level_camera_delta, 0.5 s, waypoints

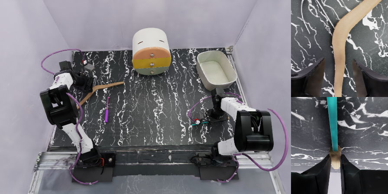R 397 933 392, 16 99 2, -17 0 99, 16. L -371 889 585, 30 83 48, 86 -1 -52, 48. Camera 951, -2 86 50, 100 3 0

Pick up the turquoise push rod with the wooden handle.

R500453501501500500484 L500500500500500500501
